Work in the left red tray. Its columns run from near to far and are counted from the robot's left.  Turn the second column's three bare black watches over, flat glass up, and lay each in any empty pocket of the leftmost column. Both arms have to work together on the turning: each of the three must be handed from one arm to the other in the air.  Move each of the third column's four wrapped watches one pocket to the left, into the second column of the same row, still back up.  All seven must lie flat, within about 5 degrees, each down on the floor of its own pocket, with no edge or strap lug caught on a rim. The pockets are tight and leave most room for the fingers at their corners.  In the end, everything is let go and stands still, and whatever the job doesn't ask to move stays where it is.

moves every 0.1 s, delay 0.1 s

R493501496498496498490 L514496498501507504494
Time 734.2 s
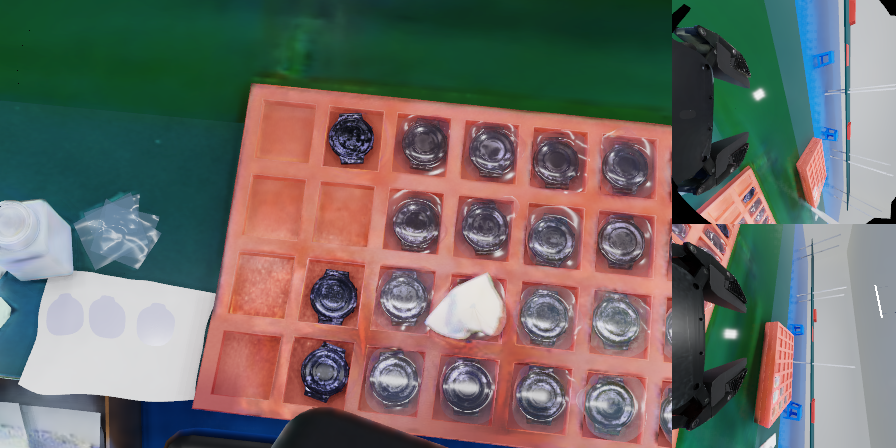C578 R602685325482526595598502518083e592709203 L415681344540554574588501452083e393681232

R485502491496493495490 L527493496502515508494
R482502489495492494492 L533493495503518510495
R480502489495491494500 L533495495502517509500
R482501489495491494500 L534496494502517509500
R482502489495491494500 L534495495503517510500
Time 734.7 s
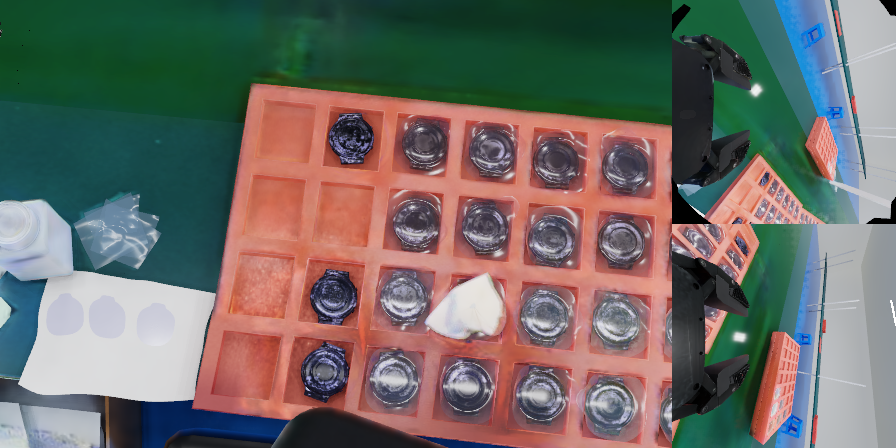C578 R594686320472536589595495532073e601706202 L430677342552558563569516429077e388674232

R482502489495491494500e524486498 L534496495503518510500
R481502489495491495500e525485499 L534497495502518510500
R484502489495492494500 L533499495502517509500
R485502489495492494500 L533499495503517509500
R482501489495491494500 L533500495502517509500
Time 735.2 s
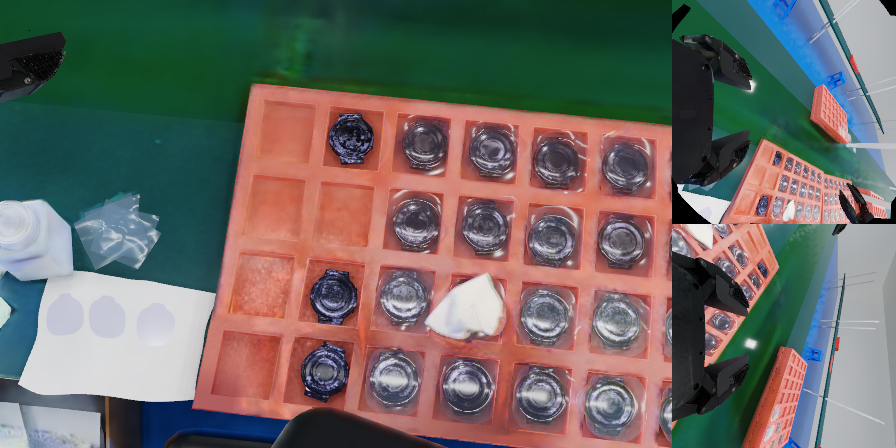C578 R585687314463547580588490547073e612699203 L448676339559564549540529413077e385664237

R482501489495491494500 L533500495502517510500
R481501489496491494500 L533501495503517510500
R481501489496491494500 L533503495503518509500
R481502489495491494500e519480511 L534505496503518509500
R482501489495491494500e519478513 L534505497503517509500
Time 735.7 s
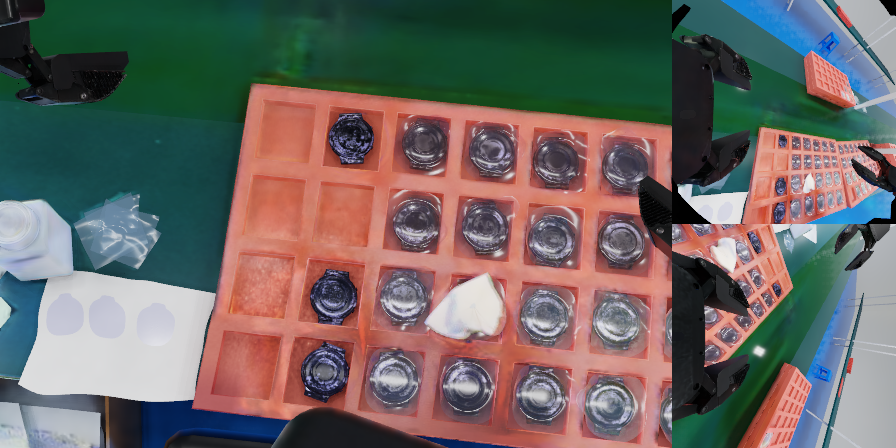C578 R574688308455558568577486562073e620691208 L464678336560573532505537407077e388659247

R486501490495492494500 L534507496503517509500
R485501490495492494500 L533509496504518509500
R483501490496491494500 L532512496503518509500
R487500492496492494500 L531514496503517509500
R484502490495492494500 L530516496503517509500
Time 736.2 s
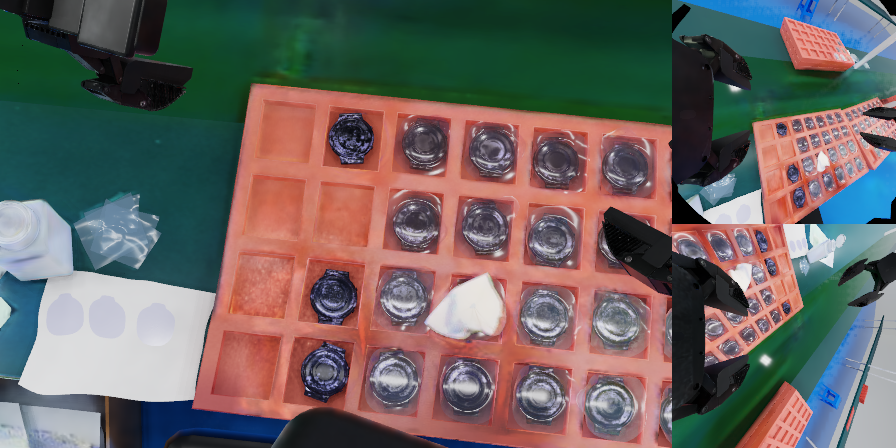C578 R565689302452569555564485575073e629679215 L481683334555581518470540413077e397662260

R486501492496493494500 L528519496502517509500
R486501491496492494500 L526521497502517509500
R485501490495491494500 L525523497503518509500
R485501491495492494500e507467521 L522525497503518509500
R485501491495492494500e505468522 L520527497502517509500e517496516
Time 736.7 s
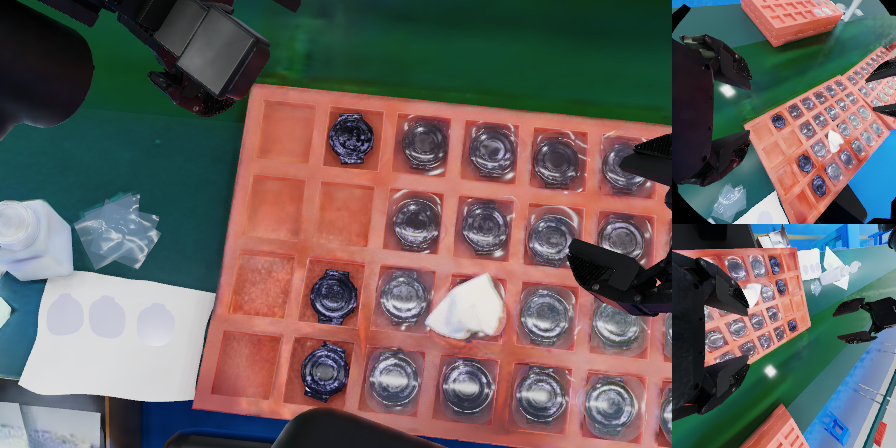C578 R557690296452578541551487585073e634665225 L493694332545589506438536430077e407665270

R485501492496492494500 L518529497502517509500e516494516
R485501491496492494500 L515528498503517509500
R491500495497495496500e500479512 L509518499502510506500
R491501495497495496500 L506516499501510506500
R489502493497494495500 L506517500502513507500
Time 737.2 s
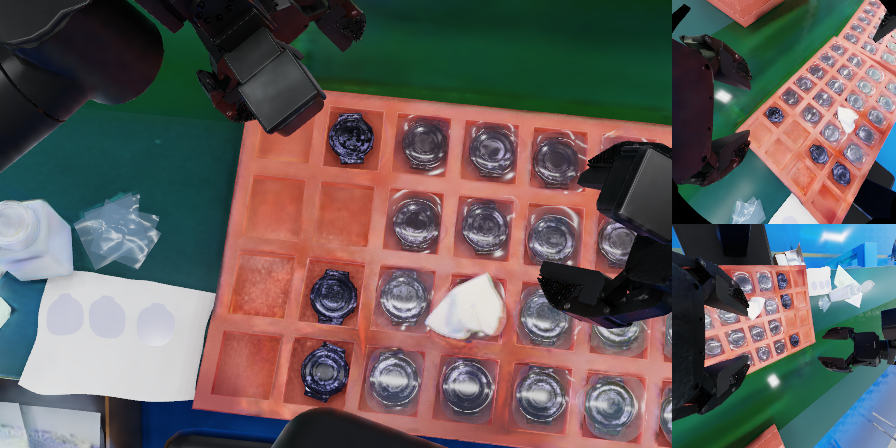C578 R550691292455584529539489591073e633653235 L500706331534594500419529450077e415664276

R490501494497494497500 L506514499502510505500e509491509
R492501495497495496500 L504511500502510506500e508487510
R491501494497494496500e495481515 L501510501502512507500
R493501496497495496500 L502509500501511506500
R495501496497495496500 L501508500502511506500
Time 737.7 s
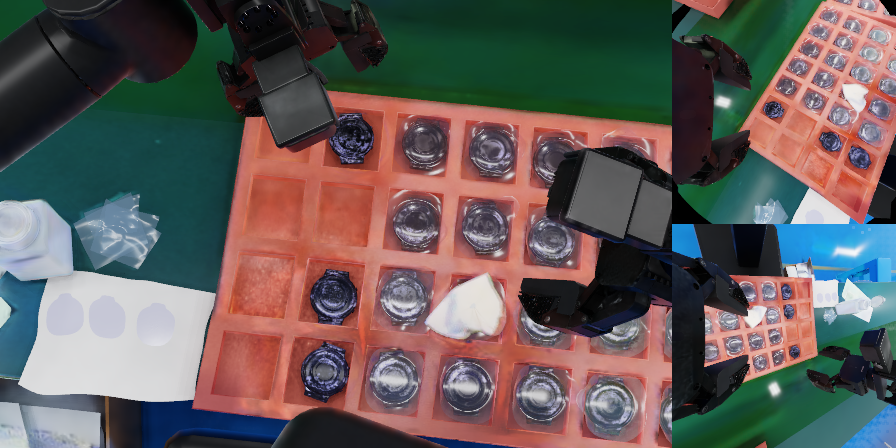C578 R545691289458588520529492595073e631646243 L502713330523597497407521468077e421660281

R494501496497494496500 L502507500502512507500
R495500497497494496500 L502506500502511506500e511484510
R496501497496493495500 L502505501502513507500e512481511
R497501497496492494500e493479511 L499504502503516509500
R497501496495492494500e493475509 L501504500503517509500
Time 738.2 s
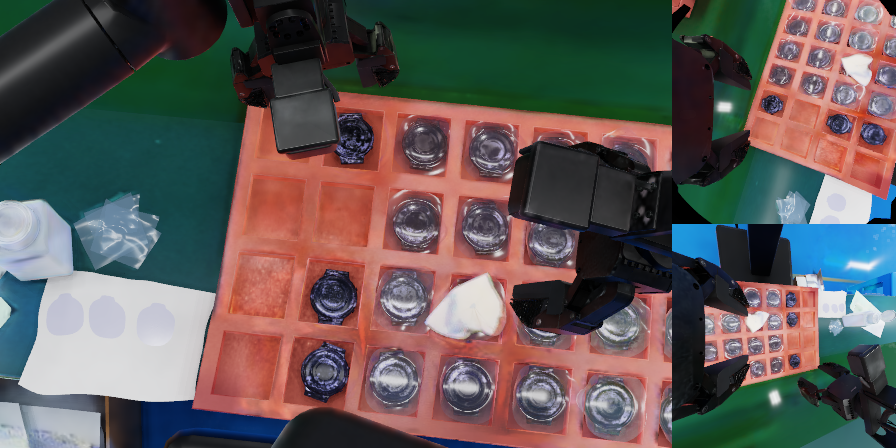C578 R542691287463592509516497599073e627640249 L502716330510599497401510493077e428655285

R498501498495492494500 L500503501503517510500
R499501499497495496500 L500501501502510506500e512486507
Le502489503
L498499502
hold
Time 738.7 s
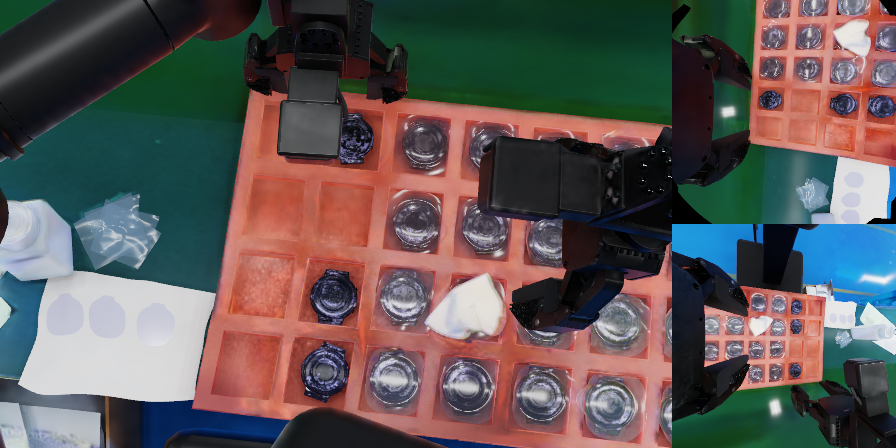C578 R542692286467595502509501600073e625634252 L502717330501600499400501508077e434652288

hold
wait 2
L501510503500501500500
L502518506500502500500
L501516504
L501513503500502500500
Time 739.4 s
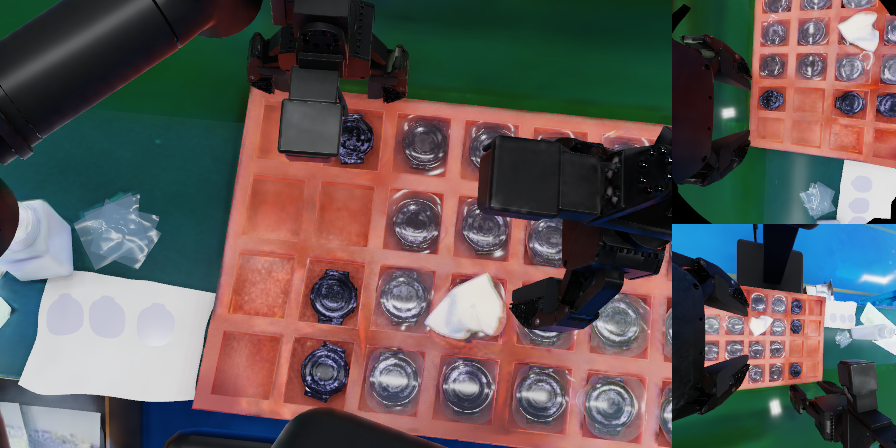C578 R542692286468595502509501600073e625634252 L503721332501600499400501509077e436652288

L501513503e506495502
L500514502499502500500e505495502
L498510503
L499506502
L499506500
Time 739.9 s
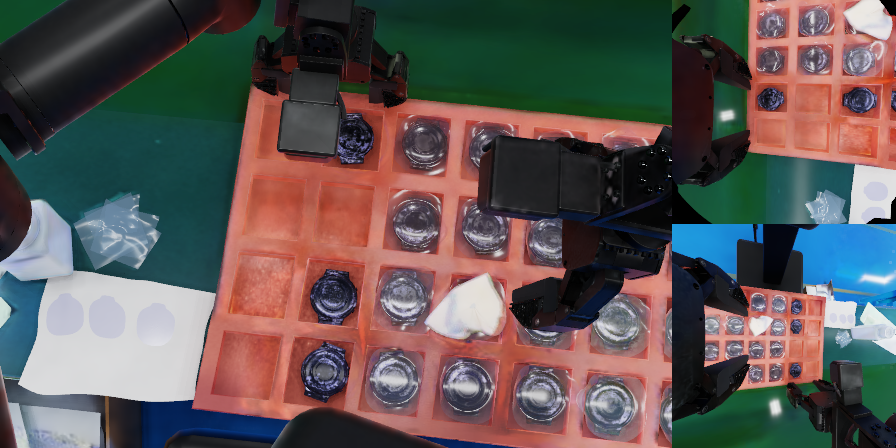C578 R542692286468595502509501600073e625634252 L503726333502600499401502512077e439652289

L500507499
L500507499
L500507500
L499508500
L499507499
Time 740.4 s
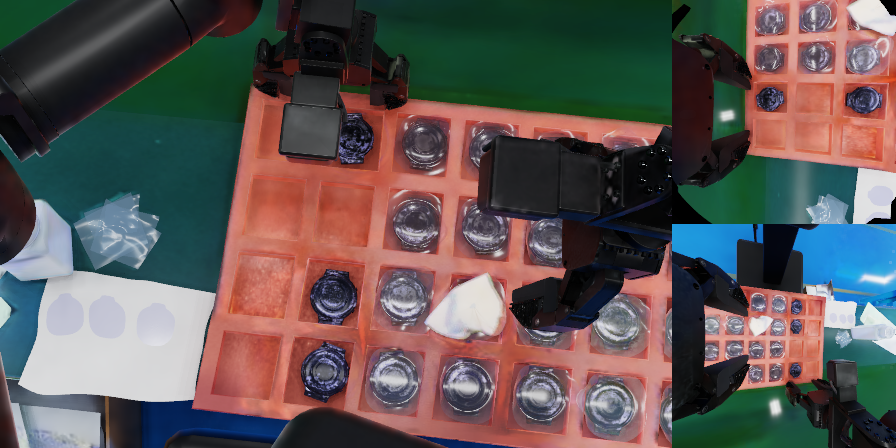C578 R542692286468595502509501600073e625634252 L504728333502600499401502512078e439653289

L498506499
L497505499
L497505499
L498505498
L498505498
L497505499
L497505499
L498505498
L497500495500497501500
L495496491500495501500
L488494489500497507500
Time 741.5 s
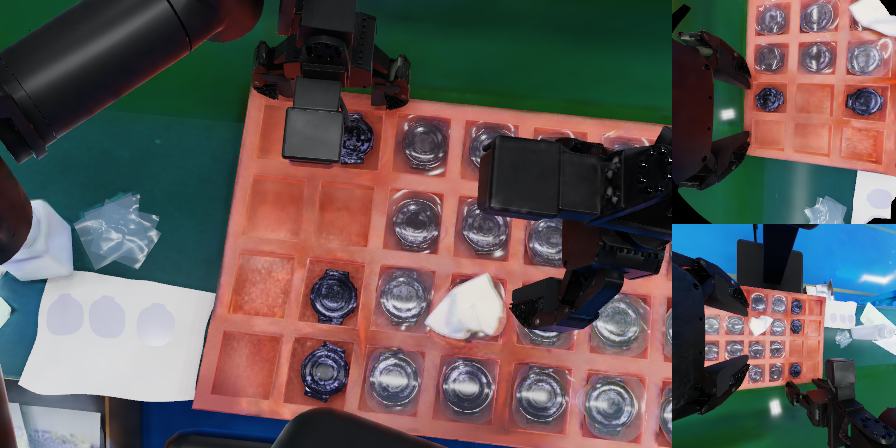C578 R542692286468595502509501600073e625634252 L503728332501600499400501509078e438653289

L482494491500500514500
L490501495500501509500
L499507499e503492502
L501506497e499491501
L501501494
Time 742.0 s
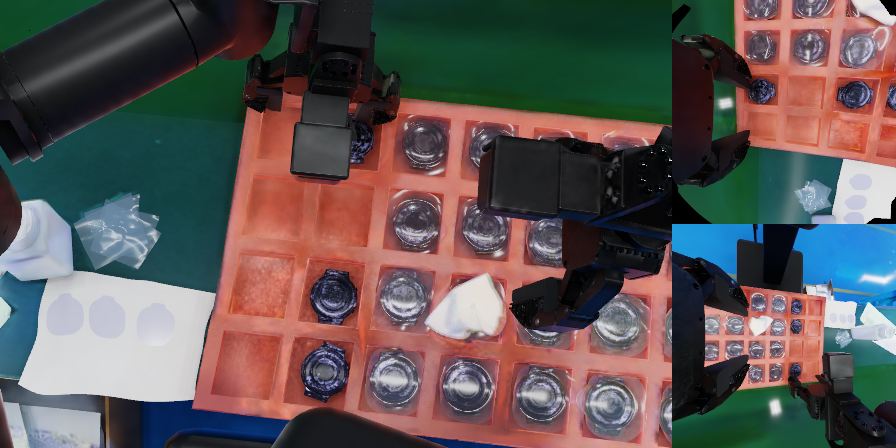C578 R542692286468595502509501600073e625634252 L499728329490599499401490508077e437651289

L503501491
L503501491
L502499495
L500498500e502490502
L505502505500500494500e497493500
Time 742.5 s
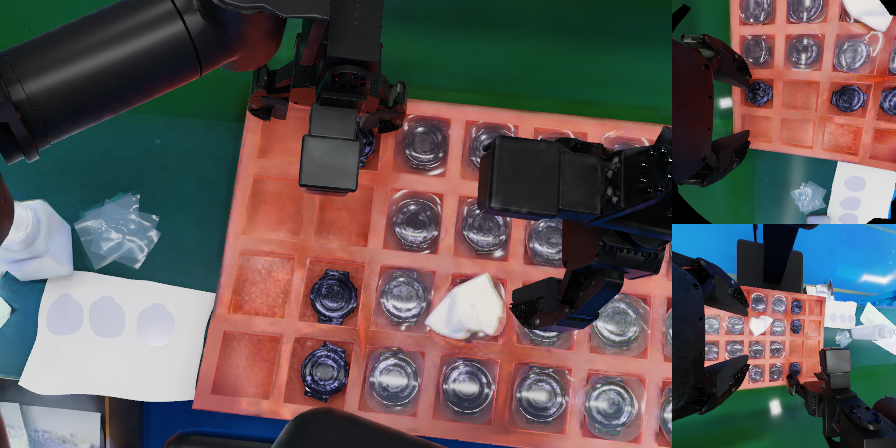C578 R542692286468595502509501600073e625634252 L501728327490599499401490508077e436650289

L511506508500500487500
L504507506500499491500
L499504503
L500503500
L499503500
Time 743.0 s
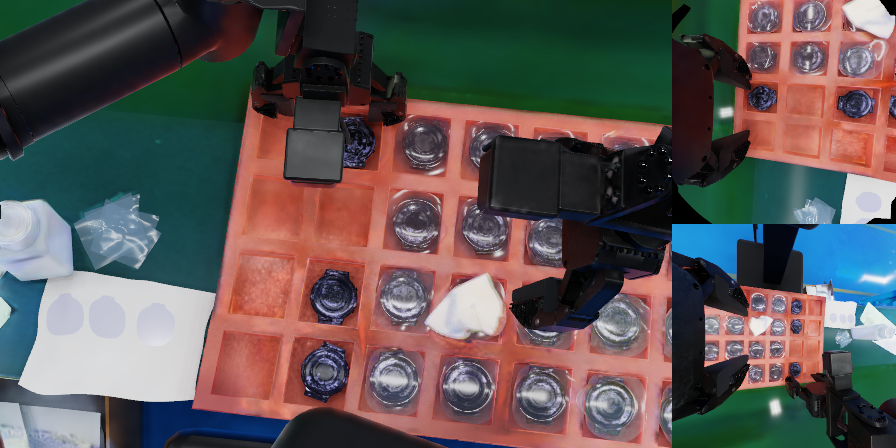C578 R542692286468595502509501600073e625634252 L503730329502600499400502508077e434649288

L497505500
L495507500
L494506500
L493504501
L494504499
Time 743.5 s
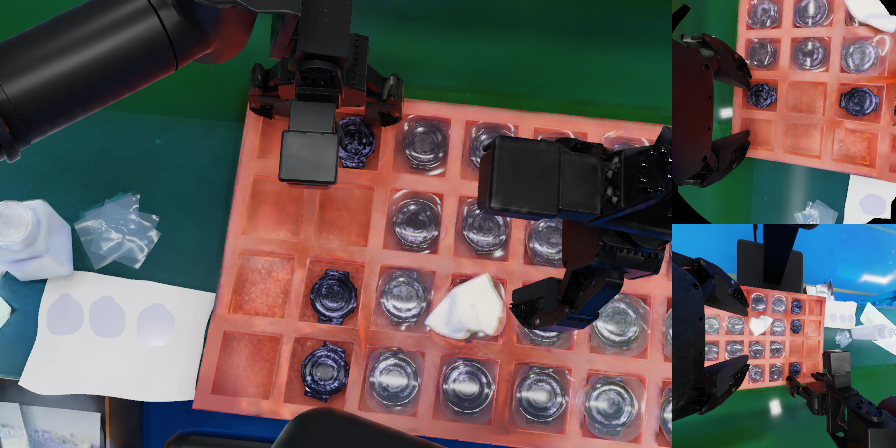C578 R542692286468595502509501600073e625634252 L502731329502600499400502508078e434650288

L496504498
L497504496499501501500
L497504494499502501500
L498505493
L500505493499502501500
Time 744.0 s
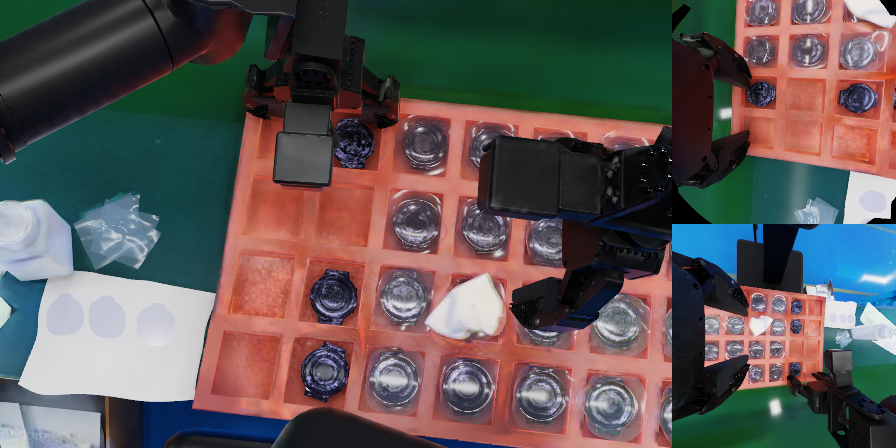C578 R542692286468595502509501600073e625634252 L502731329502600500400502509078e433650288

L500503493
L499502493
L499499493
L499495493
L499493492
L499492492
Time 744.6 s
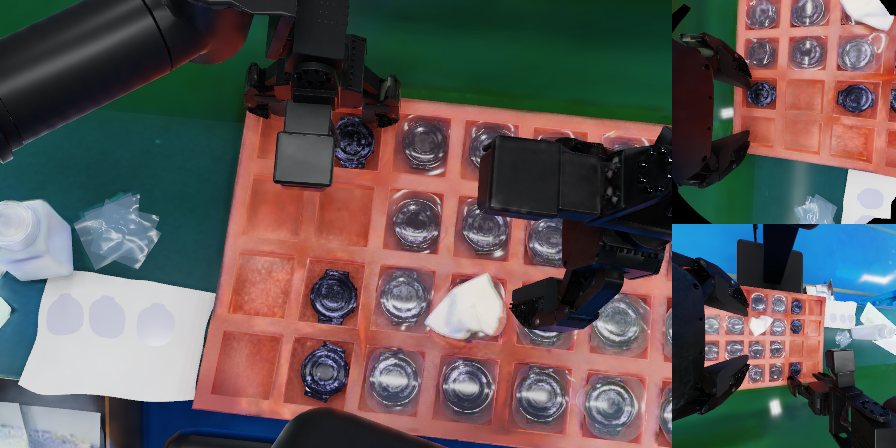C578 R542692286468595502509501600073e625634252 L502729328502600500400502509078e433649288

L499497493
L499501494
L498502494
L498503494
L499503494
L499503494
L499503494
L499503494
L501500493498501499493
L503498493498501496493
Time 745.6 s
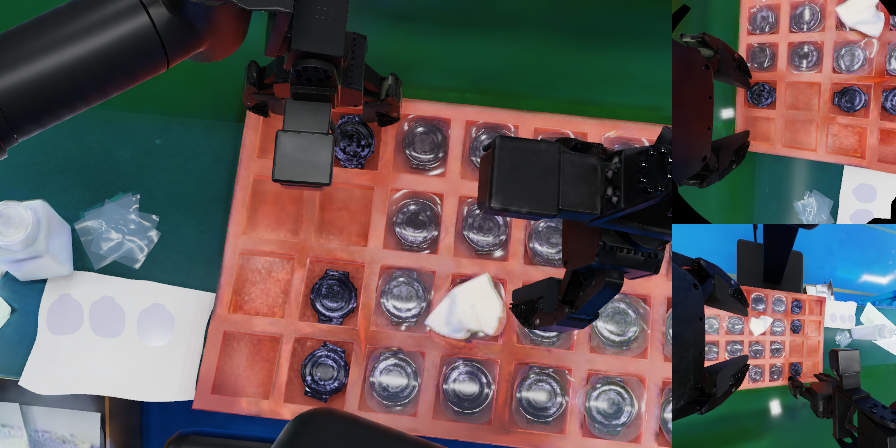C578 R542692286468595502509501600073e625634252 L502727328502600499400502509077e432648288

L504497493498501496486
L504497493499500497486
L504498494499501497486
L503498494498501497486
L503499494498501498486
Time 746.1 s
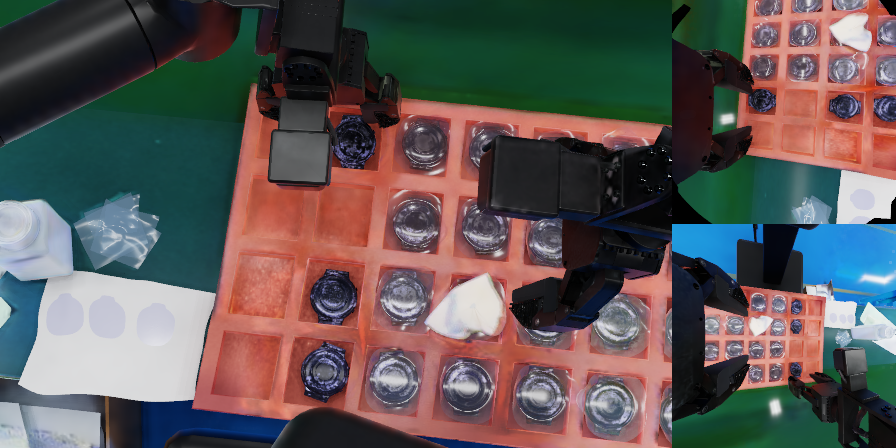C578 R542692286468595502509501600073e625634252 L505724327510600499401510509060e430648287

L503500494499500498486
L503501495499500498486
L502501495499501498486
L503501495499501497486
L503501495499501497486
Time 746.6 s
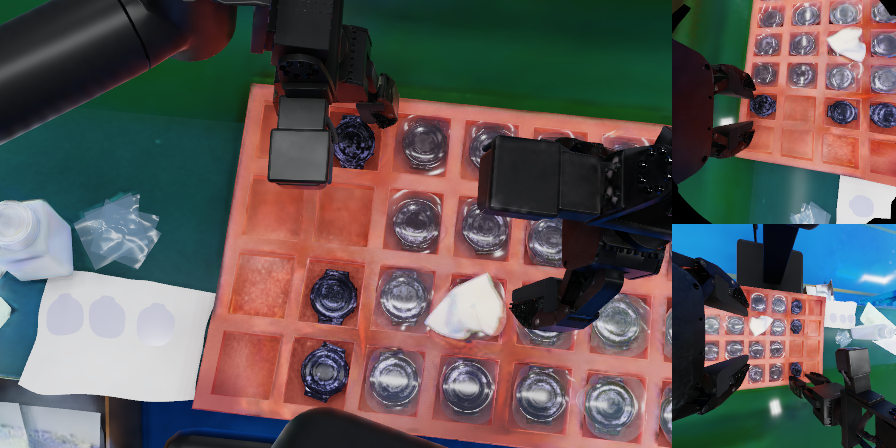C578 R542692286468595502509501600073e625634252 L507722327515599499401515508039e428648287

L503502495498501497486
L503502495498501496486
L501502497499500497486
L499502498500500499486
L499500500500500500486
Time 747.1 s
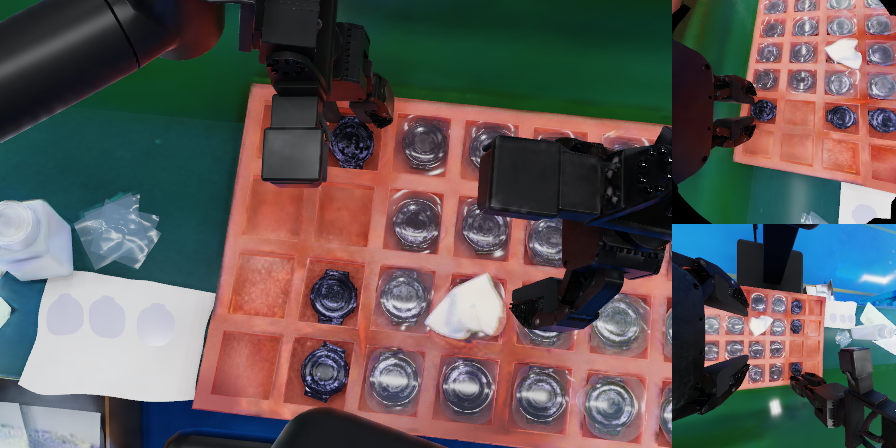C578 R542692286468595502509501600073e625634252 L508722327520598498402520508022e428648287

L500498502499500500487
L500489502500500507493
L499479502501500514493
L502483501501501509493
L502494502
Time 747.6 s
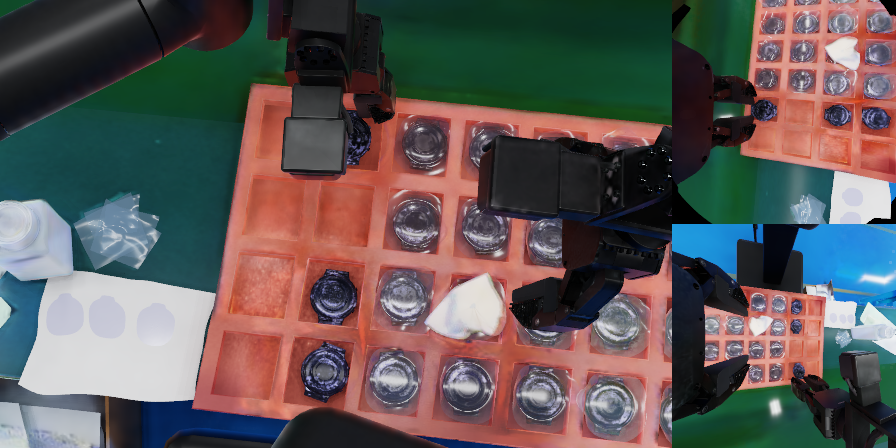C578 R542692286468595502509501600073e625634252 L509716327509600498401509508022e431645288

L498501501
hold
R491500499500499508500 L496488492499501493490
R481500498500498515500 L493475484497502486490
R487501498500499511500 L492478490498501488490
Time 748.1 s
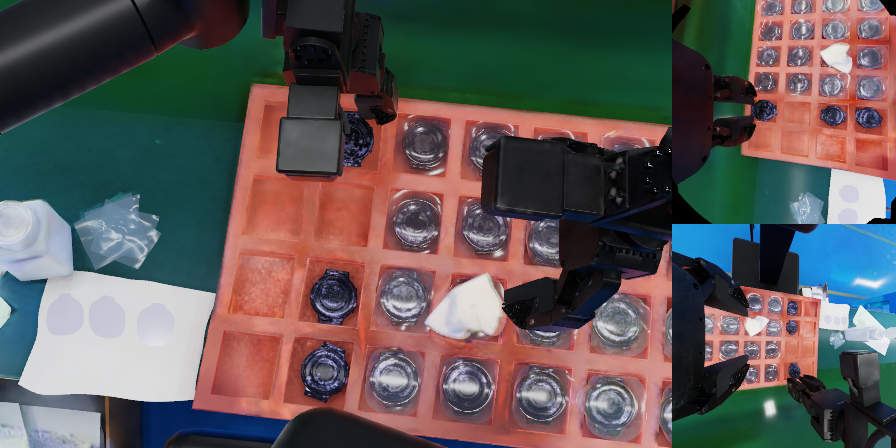C578 R538691286457590502507502600073e627636249 L507712324518598496402518509022e427644286

R489501498500499509500 L492483485499501490490
R486500498500499511500e510505484 L490484475498501488490
R485501498500499512500e511507482 L486482471498501487490
R492502498499499507500 L490489482499500492490
R492502498499499508500 L491490481498501492490
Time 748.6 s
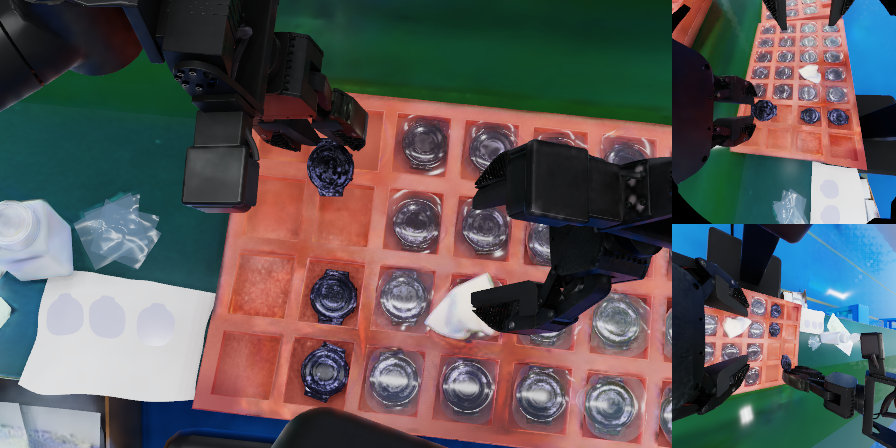C578 R531691285443582501504502600073e632640241 L502704314535593493407536510022e410644277

R487500498500499511500 L490488474498501489490
R486502498499499512500 L486486471498501488490
R491502499500499507500 L491491481499501492490e481507481
R490502498499499509500 L492491481498501490490e481508478
R482499498500498515500 L491487473497501485490
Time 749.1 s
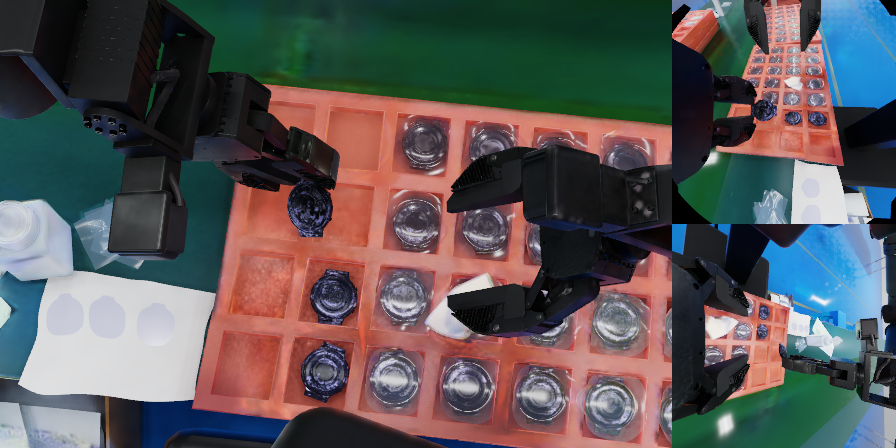C578 R524690285428570499501502600073e634645236 L498698302552584488416554511022e398646266

R488502497499499511500 L491491480498500489490
R486502497498499512500 L493492484498501488490
R480499498500498517500 L496488481497502483490
R478502497499498519500 L494489484496501482490
R478502496498498518500 L496491488496501481490
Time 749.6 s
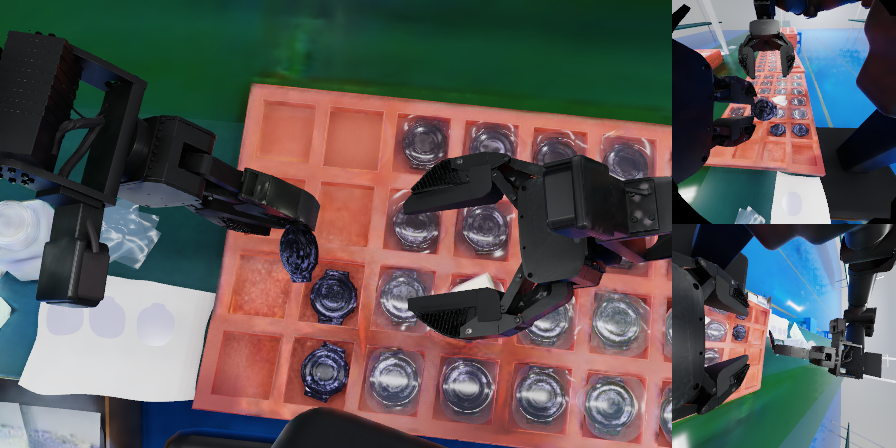C578 R514689284411546496496501600073e635652232 L495692291574565482436576509022e390648256

R478501496498498518500 L498493492496501481490
R477500497499498519500 L499494495496502482490
R477500497499498519500e488534502 L501494497497502482490
R480500497498498517500e487534502 L501496499497501484490
R488500498498499511500 L500499499498501490490
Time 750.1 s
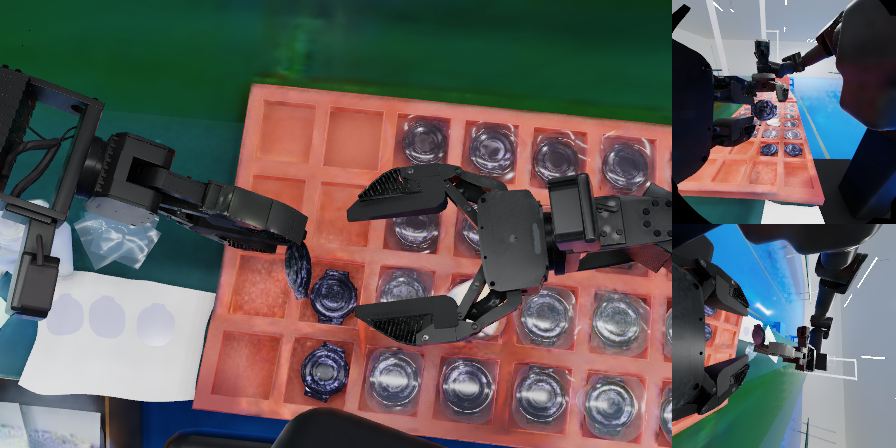C578 R502687282401514491491499600073e631665233 L496687288591534476466594505022e388652252

R490500500499499511500 L501499500498501489490
R489498499500498514500 L502497500497501486490
R491502498499499511500 L500501500497501489490
R494502500499499511500 L500501500499500495490
R494500499500498513500
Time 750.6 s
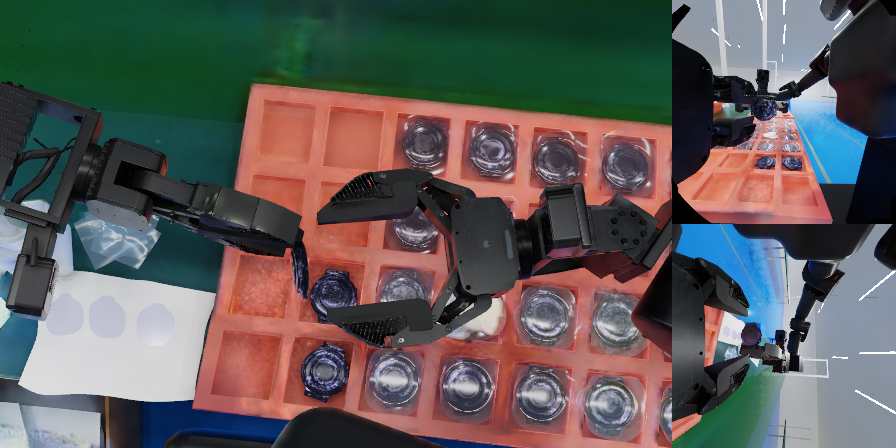C578 R497686282401493488488496599073e625676234 L496687288595517473483598501022e390657253

R495503500499499511500
R495503500499500506500
R495501500
R495500499
R496500500
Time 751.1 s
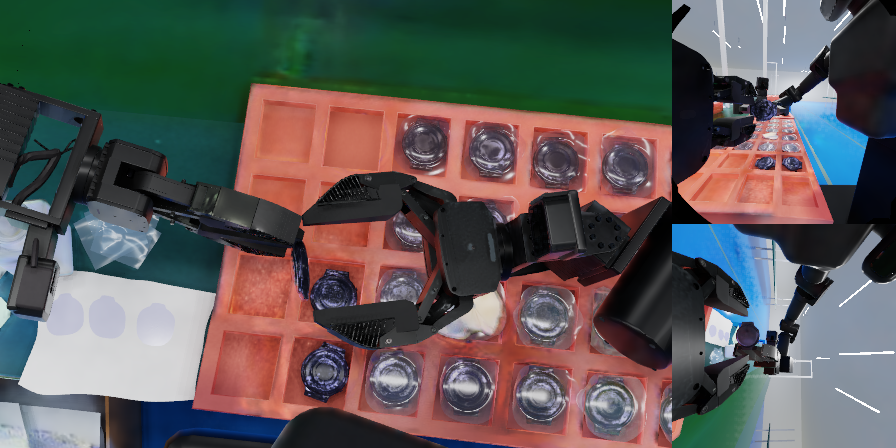C578 R494686281402483487488495599073e620682234 L496686288595517473483599501022e390657253

R497500499
hold
hold
hold
hold
R500500500500500499460
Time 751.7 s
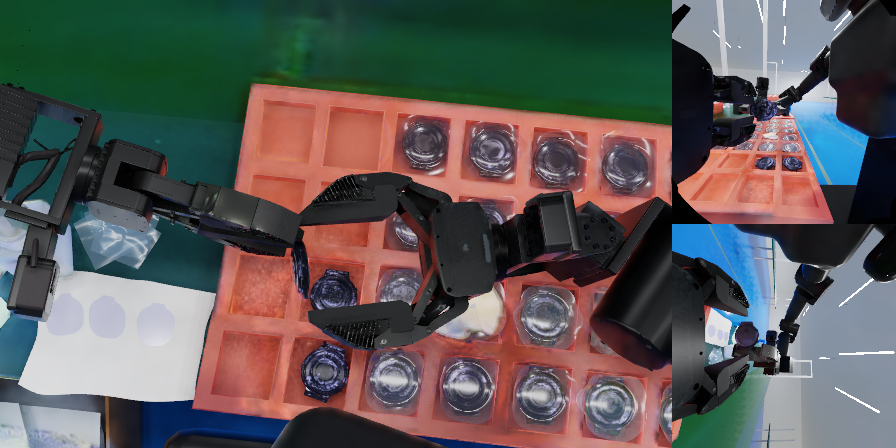C578 R494686281402483487488496599073e620683235 L496686288595517473483598501022e390657253

R500500500500500500460
R501500500500500500460
R501500500500500500460
R500500500500500500460
R500500500500500500460
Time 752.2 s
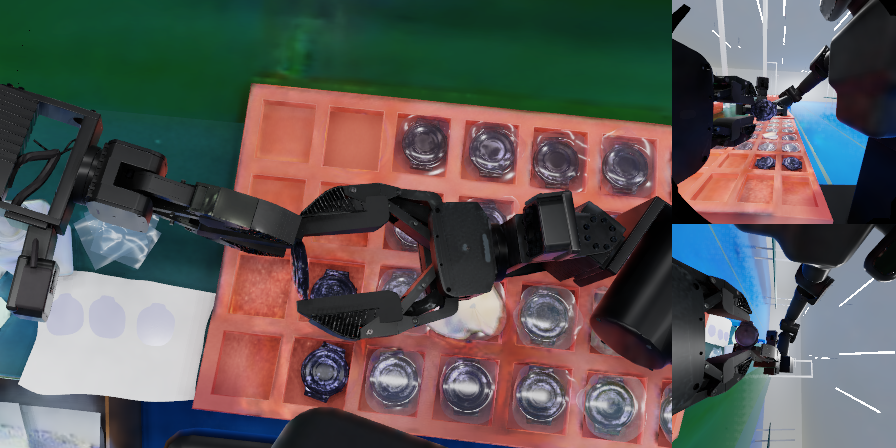C578 R494686281402483487488496599055e620682235 L496687288595517473483598501022e390657253

L498500501500500500540
L497499501500500500540
R501504514499501492490 L485499503502500508540
R502509528499502484490 L473499505503499516530
R503507536501503481490 L469504504504498518519
